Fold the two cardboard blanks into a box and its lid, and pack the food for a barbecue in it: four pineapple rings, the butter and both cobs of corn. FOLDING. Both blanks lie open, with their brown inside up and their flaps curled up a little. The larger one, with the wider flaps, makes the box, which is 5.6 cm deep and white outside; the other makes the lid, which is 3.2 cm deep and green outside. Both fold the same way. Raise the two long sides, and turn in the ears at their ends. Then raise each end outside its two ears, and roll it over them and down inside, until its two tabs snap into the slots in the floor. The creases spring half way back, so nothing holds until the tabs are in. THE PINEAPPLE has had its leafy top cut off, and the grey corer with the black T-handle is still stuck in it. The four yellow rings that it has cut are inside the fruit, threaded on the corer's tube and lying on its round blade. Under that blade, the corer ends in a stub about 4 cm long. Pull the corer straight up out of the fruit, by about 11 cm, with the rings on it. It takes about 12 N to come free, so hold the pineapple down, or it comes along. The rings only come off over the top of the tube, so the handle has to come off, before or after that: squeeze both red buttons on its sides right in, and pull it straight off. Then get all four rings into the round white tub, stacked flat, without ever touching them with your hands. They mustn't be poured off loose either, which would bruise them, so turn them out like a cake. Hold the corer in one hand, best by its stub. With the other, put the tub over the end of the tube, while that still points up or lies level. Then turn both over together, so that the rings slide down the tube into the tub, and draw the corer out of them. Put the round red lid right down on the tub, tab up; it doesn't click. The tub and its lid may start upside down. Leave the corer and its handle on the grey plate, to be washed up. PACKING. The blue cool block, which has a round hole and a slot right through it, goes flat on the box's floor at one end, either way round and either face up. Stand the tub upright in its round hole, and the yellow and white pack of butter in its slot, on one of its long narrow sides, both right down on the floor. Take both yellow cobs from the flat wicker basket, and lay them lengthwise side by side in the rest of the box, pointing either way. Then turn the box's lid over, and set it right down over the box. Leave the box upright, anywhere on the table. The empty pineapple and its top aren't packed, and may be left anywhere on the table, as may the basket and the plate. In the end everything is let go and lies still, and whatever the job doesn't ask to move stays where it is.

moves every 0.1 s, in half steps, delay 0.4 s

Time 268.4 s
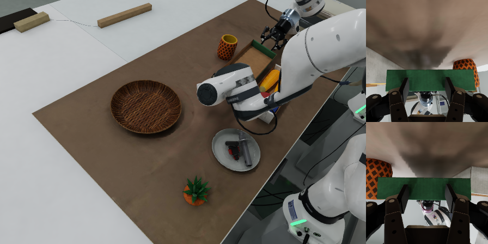C552 R628673513442551437578515440056e726563483 L576672444547549573421486560059e611556341

R510428442527486571500 L547432498557514548500
R513430440527484573500 L550430495560516548500
R514432436527478573500 L553432492563520548500
R517432433526474576500 L556434493564524550500
R519438431529468576500 L557440491563530551500
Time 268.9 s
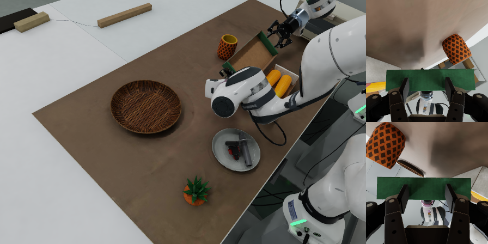C552 R629663511427539443568552448056e736557481 L578663443536538585432449552059e620552336

R517444430529464576500 L557446491561534552500
R519454429532462574500 L560452488559538552500
R517464430535458571500 L564460487557542553500
R519476429538456568500 L567472487553546555500
R522484429541452565500 L568482489550550557500
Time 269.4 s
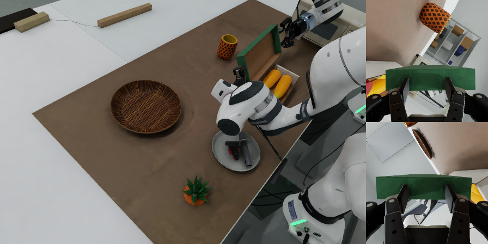C552 R634652505421516440541586468056e741555482 L583652437537516591459414532059e623550333

R521492432547450563500e460524518 L566490489545552561500
R521498434550448560500e463520515 L563496489543552564500
R520504436553450558500 L561502490540552567500
R517508438556452555500 L558504490538550568500
R515514437558454555500 L556510490534548569500
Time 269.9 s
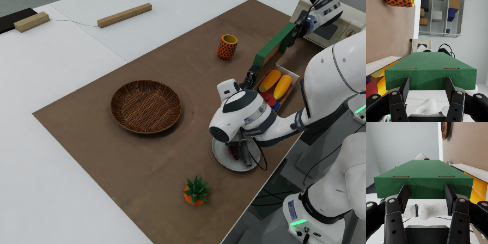C552 R640645496431499427503600497056e739556484 L589644429552503585498400504059e620551331

R516516434561454552500 L554512488532546571500
R515522437563460551500 L553516490529540573500
R513524440566466548500 L553520490528538575500
R511524444566472548500 L551530494525532578500
R512526445566476548500 L551538494523526579500
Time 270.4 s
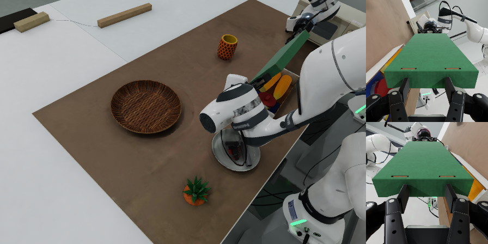C552 R647646489450507414465590527056e739557485 L596645422570511571538410477059e620551331

R514530447563482548500 L554544494525522578500
R514532447560486551500 L554550494525518578500
R511532447556490549500 L551552497525514575500
R509532448552492548500 L548552499525512569500
R503526453543494544500 L542548507526508561500e588504466
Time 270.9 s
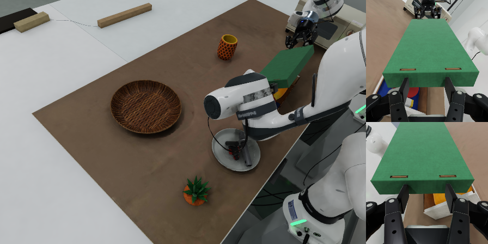C552 R651653484459530414435557550056e745554481 L599649416572532562567442453059e630549329

R498520459536496543500 L536544513526504552500e571504468
R493514463528498539500 L532536517524504541500
R487510465523498534500 L528528518523502534500
R485504465514498528500 L525520521517502525500
R482498468512496522500 L523514522515502519500
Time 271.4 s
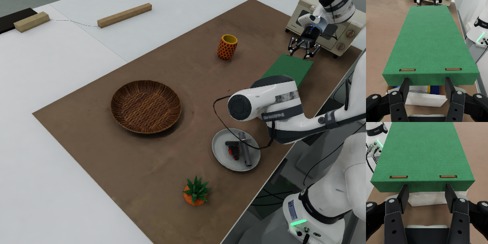C552 R655663481452547426422516561056e757550477 L603658412557551564580485441059e646548324

R480492469505496514500 L522506524509502510500
R479486471501496510500 L520500525505502506500
R477482472498498507500 L520498525
R477480472497498506500 L519496526
R479480474497498506500 L519496526
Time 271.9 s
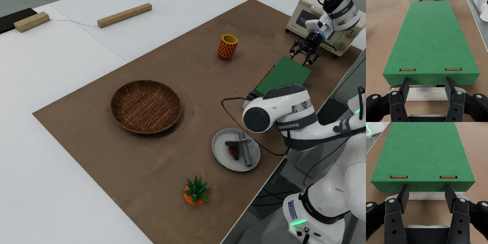C552 R657668480444549434421493561056e761549475 L604664411547553570580508441059e652549321

R479480474497498506500 L519496526
R479480474497498506500 L521498526
R479482474496498504500 L521498526
R479482474 L521498526
R479482474496498504500 L520498525
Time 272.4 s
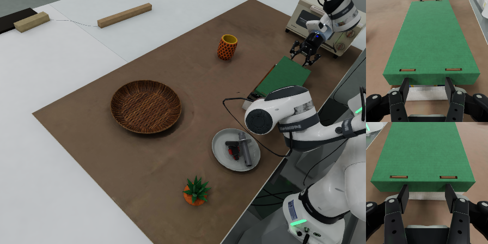C552 R657668480443549434421491561056e761549475 L604664411546553571580511441059e653549321

R473478479498496507500 L516496532503502500500
R467476484500496508500 L511494536504502502500
R468486486502496511500 L515500535505502506500
R470496485502496514500 L520508533507502507500
R472508482502496514500 L524516529504502507500
R478520479500496511500 L527522527503502506500
R477524478497496508500 L527524527
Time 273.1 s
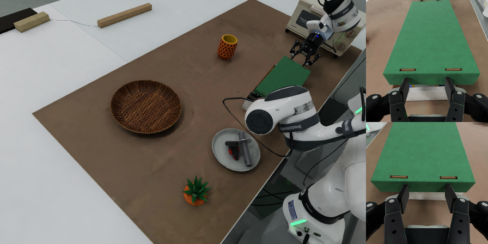C552 R657668480443549434421489561056e761549475 L604664412545553572580512441059e653549321

R475522479495496507500 L524522527
R465510480494496505500 L514518530
R456500481494496505500 L504512531
R446490482494496505500 L493508531
R437484482494494505500 L484502533
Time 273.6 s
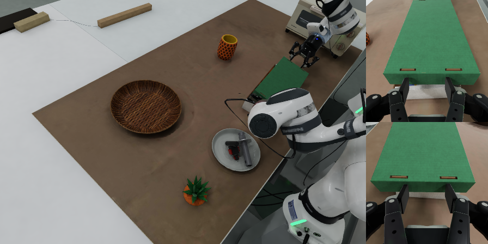C552 R656671481440548436422482560056e758549476 L604666412541554574579519442059e653549321

R434484479494494503500 L479504533502504493500
R436484475493494498500 L475508531500506489500
R442484472496496493500 L480528529504508483500
R447484472499498487500 L485542530507510480500
R456492475494498481500 L494544532503510473500
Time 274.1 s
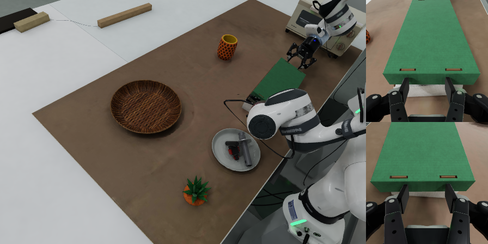C552 R654673481439548437423482561056e755550476 L603668412540554574579520442059e651549322

R460498474486496475500 L499538534494510467500
R466506477480496472500 L504532537487508465500
R468516480476496471500 L507528540483508464500
R473522479480494478500 L513524537487506471500
R478524479485494487500 L517520536494506478500
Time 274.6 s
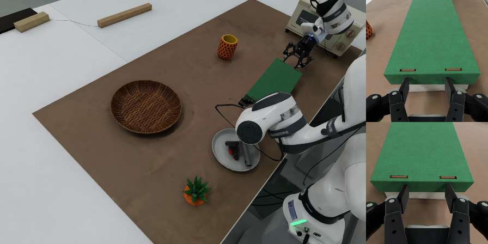C552 R649673481441552438422485561056e752550476 L597673412543551574581515443059e639548326

R481522479488494492500 L521518535498504483500
R483518478489494497500 L524518535499504487500
R478506479489494500500 L523512534500504489500
R477498481490494501500 L523508534499504490500
R475494482490494501500 L521506532500504492500
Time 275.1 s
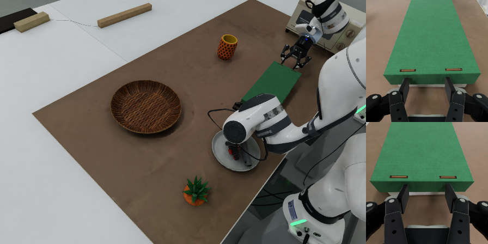C552 R649677482447555435422499563056e748552476 L597679413550551570581502441059e627549331

R475494482493494501500 L521506532500504492500
R475494482493494501500 L521506532500504492500
R475494482493494501500 L521506532500504492500
R475494482493494501500 L521506532500504492500
R475494482493494501500 L521506532500504492500
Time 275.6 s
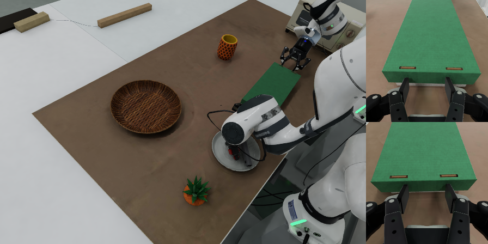C552 R650679481448554434422501562056e746552476 L597680413550550570581500441059e625550331

R490490501493494501500 L508500514500504492500
R503484519493494501500 L493496495500504492500
R514476536493494501500 L480488481500504492500
R523472552494496500500 L466482466500504492500
R517450557 L456462470499502493500
R509430554 L454442480497502494500
R498404548 L455418492
R494388546 L456400497
R494396541 L462406497
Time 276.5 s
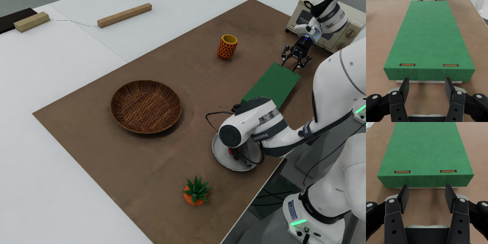C552 R653677485449553432421502561056e747552477 L595678409552548570580500440059e625550330

R497412535 L466420496
R500444524 L479452495494500500500
R502470517 L486476497494500497500
R504486513 L492492497494502497500
R502494511 L494500497494502497500
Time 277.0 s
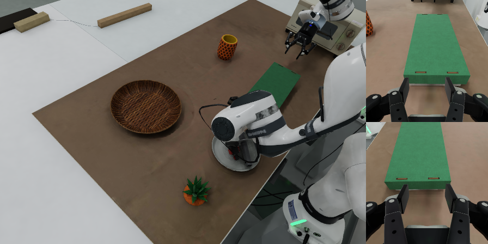C552 R652662492449553432421501561056e756550477 L588664408553547570580499440059e631548327

R502494511 L492500497494502497500
R502494511 L492500497494502497500
R501496513 L492498500
R498498510 L493500501
R495502507 L496502504
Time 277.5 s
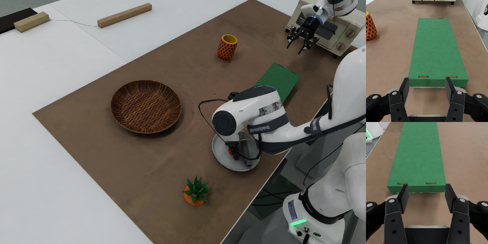C552 R652657493448552432421501561056e760549477 L587660408553548570580500440059e635548325

R496506504 L498504504
R496506501 L500504503
R497506500 L500504503
hold
hold
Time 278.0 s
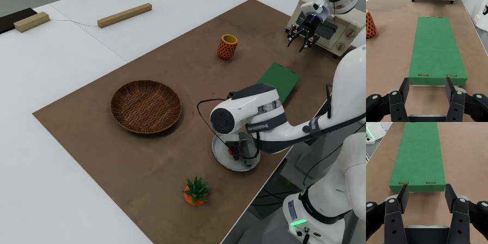C552 R653656494449552431421503561056e760549477 L586659407553549569580498440059e634548325

hold
hold
hold
hold
hold
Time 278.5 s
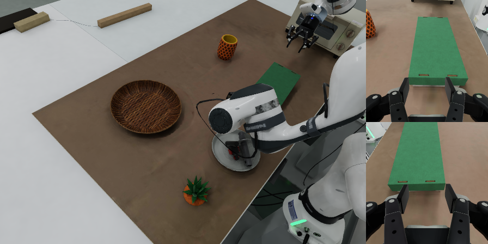C552 R653657495450552431420504561056e758550478 L586660407554548569579497439059e633548326

hold
hold
hold
hold
hold
